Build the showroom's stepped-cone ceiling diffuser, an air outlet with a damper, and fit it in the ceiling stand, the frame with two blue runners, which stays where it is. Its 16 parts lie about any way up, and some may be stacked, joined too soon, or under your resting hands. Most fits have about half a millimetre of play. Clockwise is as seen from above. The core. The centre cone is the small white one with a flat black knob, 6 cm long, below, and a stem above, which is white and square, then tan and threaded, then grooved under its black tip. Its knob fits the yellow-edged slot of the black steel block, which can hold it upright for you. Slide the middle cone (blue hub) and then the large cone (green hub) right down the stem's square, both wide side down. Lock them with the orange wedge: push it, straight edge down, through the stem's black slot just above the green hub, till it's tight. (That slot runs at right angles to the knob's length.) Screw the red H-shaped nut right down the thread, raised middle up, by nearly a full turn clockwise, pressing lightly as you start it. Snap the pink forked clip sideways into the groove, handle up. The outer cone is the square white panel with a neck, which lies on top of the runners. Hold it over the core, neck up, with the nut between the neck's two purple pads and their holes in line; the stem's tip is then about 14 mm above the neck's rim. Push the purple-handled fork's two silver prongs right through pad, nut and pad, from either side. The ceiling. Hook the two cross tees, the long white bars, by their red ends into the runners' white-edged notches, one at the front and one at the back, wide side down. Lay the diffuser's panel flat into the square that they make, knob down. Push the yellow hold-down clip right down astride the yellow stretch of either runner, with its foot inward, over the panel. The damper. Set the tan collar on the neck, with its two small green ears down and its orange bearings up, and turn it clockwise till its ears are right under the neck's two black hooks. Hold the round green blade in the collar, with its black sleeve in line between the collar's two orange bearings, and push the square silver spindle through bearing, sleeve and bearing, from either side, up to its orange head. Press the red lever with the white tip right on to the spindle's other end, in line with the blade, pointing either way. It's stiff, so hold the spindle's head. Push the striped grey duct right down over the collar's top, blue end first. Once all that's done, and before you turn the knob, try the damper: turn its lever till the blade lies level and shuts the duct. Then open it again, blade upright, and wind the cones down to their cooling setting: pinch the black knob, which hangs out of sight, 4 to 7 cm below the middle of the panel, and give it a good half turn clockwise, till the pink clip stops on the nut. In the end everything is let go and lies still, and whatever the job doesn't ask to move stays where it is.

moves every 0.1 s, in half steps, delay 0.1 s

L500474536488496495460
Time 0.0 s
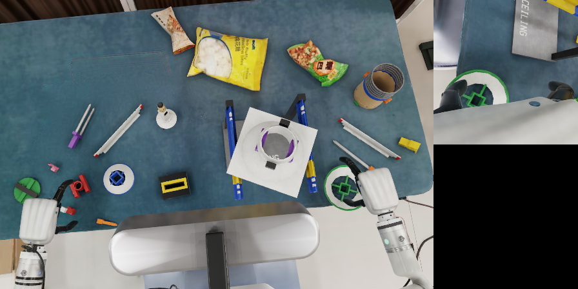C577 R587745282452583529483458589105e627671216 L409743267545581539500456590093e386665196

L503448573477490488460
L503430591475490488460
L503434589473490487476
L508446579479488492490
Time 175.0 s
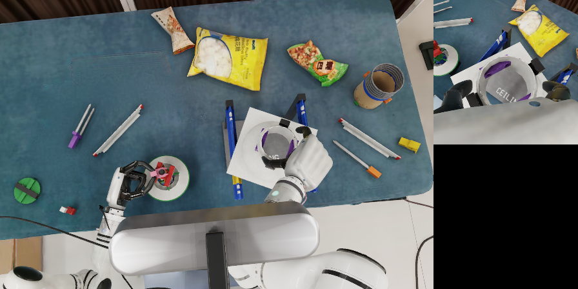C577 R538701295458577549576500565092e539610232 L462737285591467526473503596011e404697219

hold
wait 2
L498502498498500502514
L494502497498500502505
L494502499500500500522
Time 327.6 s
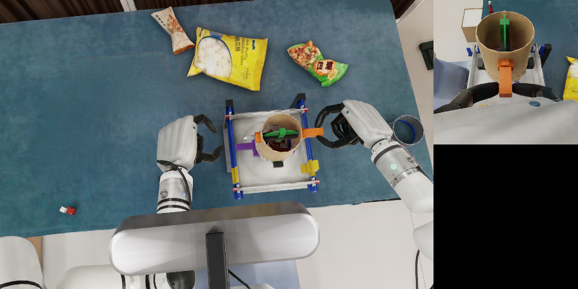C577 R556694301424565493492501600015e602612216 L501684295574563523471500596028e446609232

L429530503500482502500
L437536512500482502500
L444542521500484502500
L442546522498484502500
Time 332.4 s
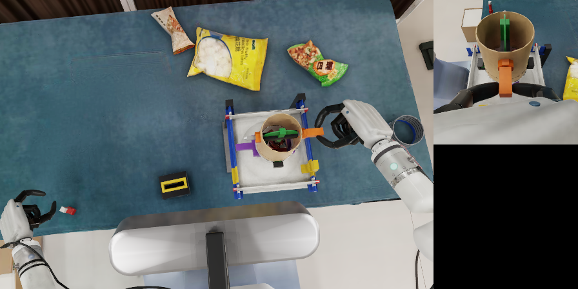C577 R556694301424565493492501600015e602612216 L396740265545564563419499559029e393659223

L512528461498494500500
L511538469498492500500e495556471
L507550467500490500500e498574460
L511550467500490496500
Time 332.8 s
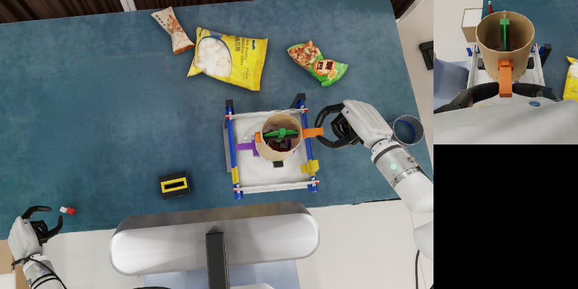C577 R556694301424565493492501600015e602612216 L398748257541564565416499554029e392672218

L496550483500490498500
L478560496500488500500
L474564495498486500500
L486544497498492498500e502524476
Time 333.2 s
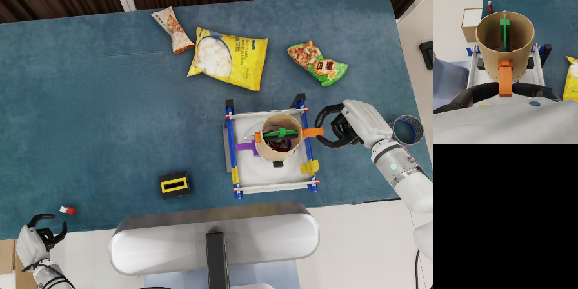C577 R556694301424565493492501600015e602612216 L394759255535564568411499546029e393682214

L494536501500494498500e502522478
L493536505500492500500
L498536504498494500500
L500530504498496498500
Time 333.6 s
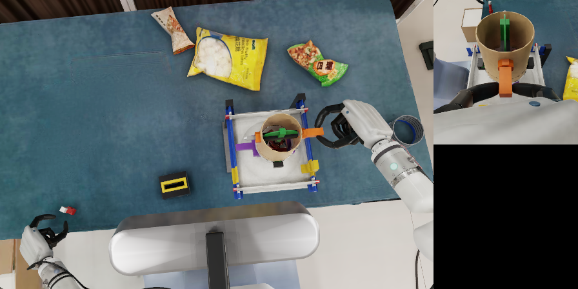C577 R556694301424565493492501600015e602612216 L393765256532564569410499543029e394686212

L498524504500496498500
L500520502
L500518500500496500500
L500516502
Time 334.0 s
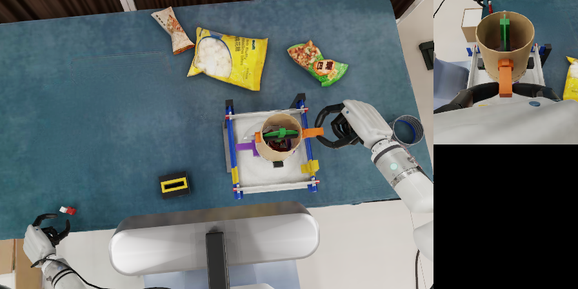C577 R556694301424565493492501600015e602612216 L392769257531564570409499541029e395689212

L500516502
L500516502498498500500
L500512500
L502506500
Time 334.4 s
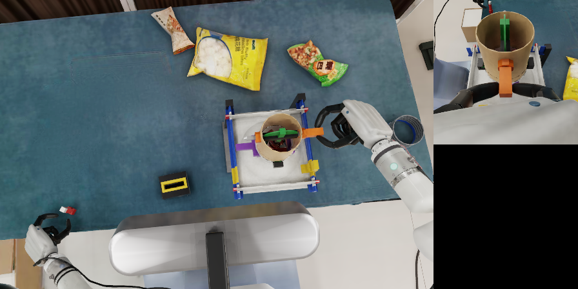C577 R556694301424565493492501600015e602612216 L391772257529565571408499539029e397691212

hold
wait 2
L511516515
L517530530502500498500
L521530530
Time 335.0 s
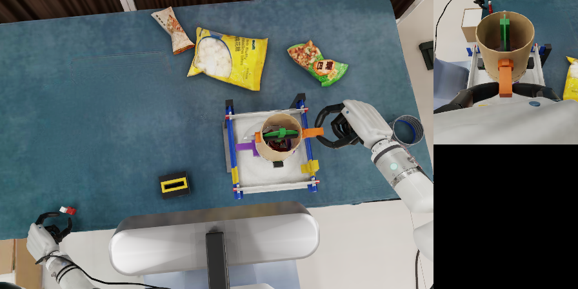C577 R556694301424565493492501600015e602612216 L393774260529564571408499539029e398693213

L514524521
L507514513498500498490
L505506507498500498490
L502500502500500500474
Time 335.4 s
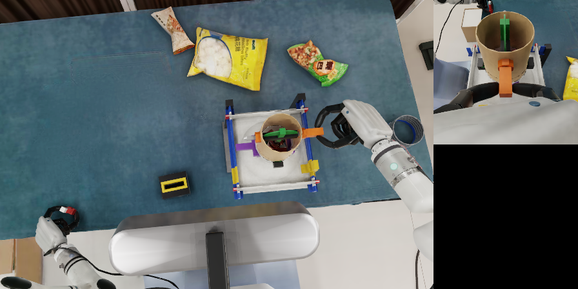C577 R556694301424565493492501600015e602612216 L395778263530564571408501539026e400695214

L500500500500500502478
L500500500500500500487
L500500500500500500487
L500500500500500500487
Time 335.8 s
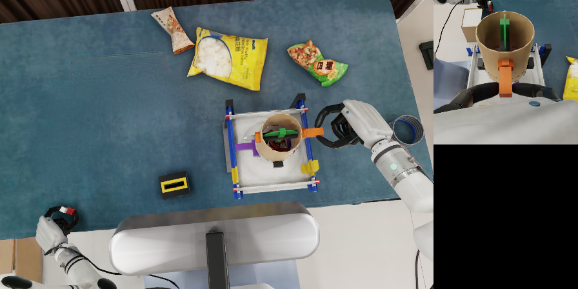C577 R556694301424565493492501600015e602612216 L395778263530564571408500539019e400694215

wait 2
L500480500
L500460500
L494446501
L494446501
L494468501
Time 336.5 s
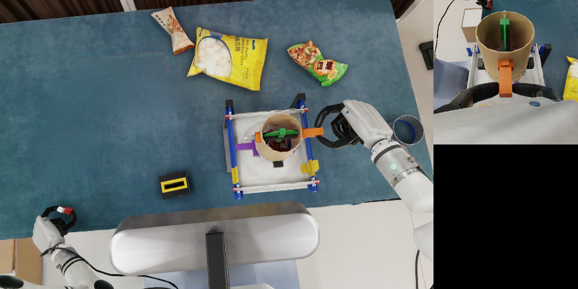C577 R556694301424565493492501600015e602612216 L395769263531564570408501539019e398691216

L496488502
hold
hold
L535474513500516500490
L572452527500530498490
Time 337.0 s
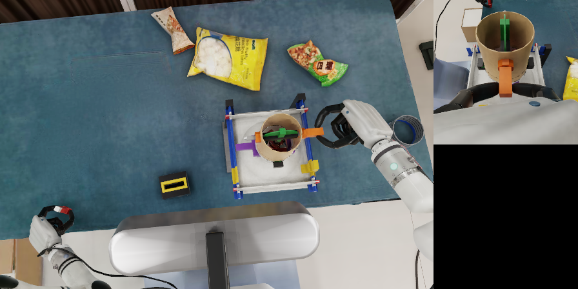C577 R556694301424565493492501600015e602612216 L398767264533564569409501542019e397687218

L587440537500536496490
L585440534498536496490
L585438534500536496490
L585440534500536496490e499450528
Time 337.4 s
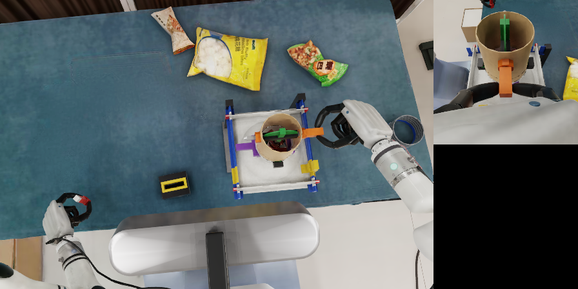C577 R556694301424565493492501600015e602612216 L416755271552563557424504564019e397678224

L576442548500536496490e499432530
L566442563500534496490
L552448561500530498490
L545456551500524498490
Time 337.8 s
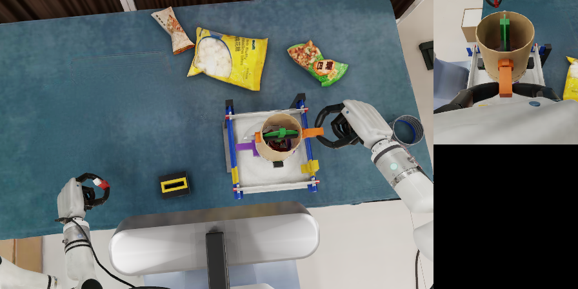C577 R556694301424565493492501600015e602612216 L431744281566562543442507581019e398665231

L540462546498522498490
L525476529500514500490
L528474525500512500490
L546472525498518498490
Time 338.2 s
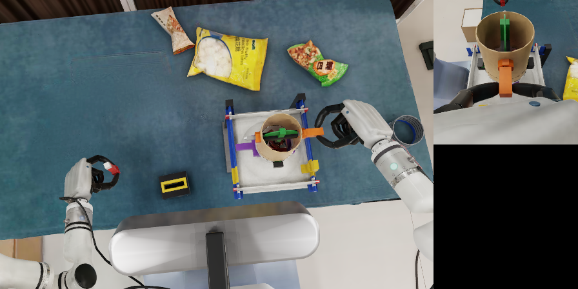C577 R556694301424565493492501600015e602612216 L437739288571562534451508587019e400653234

L557460532500524498490
L532476519500514500490
L533476515502512498490
L549472515500516498490
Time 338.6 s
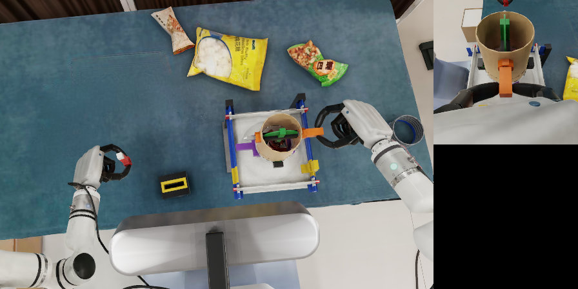C577 R556694301424565493492501600015e602612216 L446733292575561525462509592019e404645235

L562462520500522498490
L537476512500514500490
L535476511500510500490
L549472511500512500490
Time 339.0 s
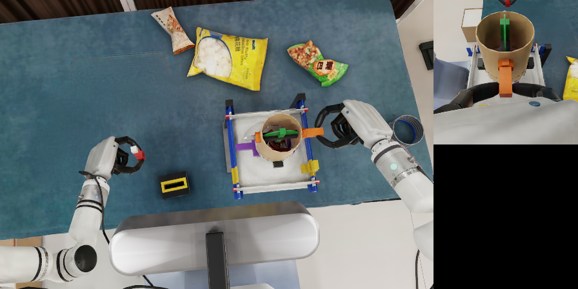C577 R556694301424565493492501600015e602612216 L456728295578560517472510596019e407639237

L567462515502516498490
L539478508500510500490
L539476508502508500490
L549470509502508500490
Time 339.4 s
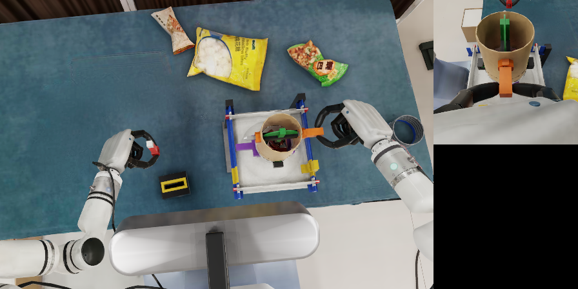C577 R556694301424565493492501600015e602612216 L466722297579560511480509598019e412634238

L565462510502510500490
L540478506502506500490
L542478504502504500490e521492510
L552472503502504502490
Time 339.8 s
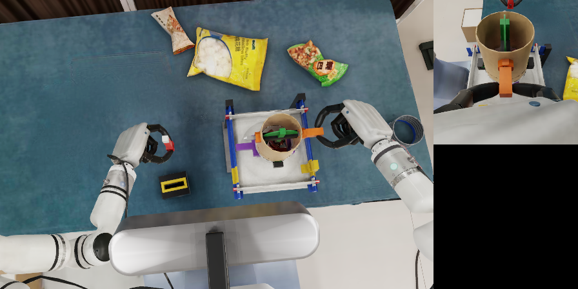C577 R556694301424565493492501600015e602612216 L475717299579560508484508598019e418631240

L564466502504506500490
L540480502
L557470496504504502490
L581454492506504503490
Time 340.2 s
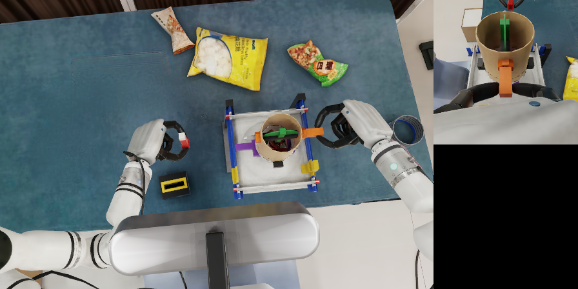C577 R556694301424565493492501600015e602612216 L486711299579561507486505599019e424628242

L563464492504504500490
L519490496
L496500502
hold
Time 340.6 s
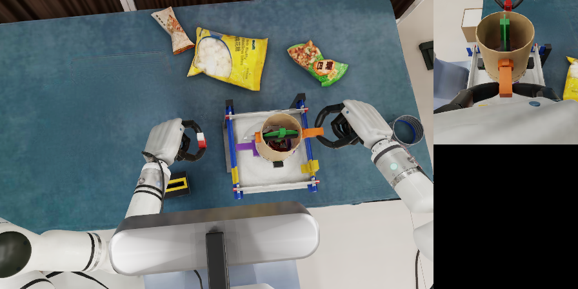C577 R556694301424565493492501600015e602612216 L494707298579561507488504599019e432624243

hold
L528474501504500502490
L560450500508500505490
L581438498510502503490
L575446495508502503490
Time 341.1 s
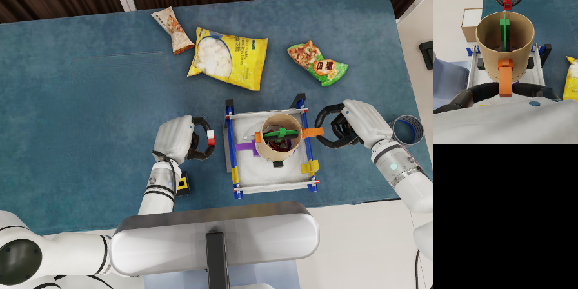C577 R556694301424565493492501600015e602612216 L503699298577563510488499599019e439621243

L553468495
L530488499
L514502501
L514500499
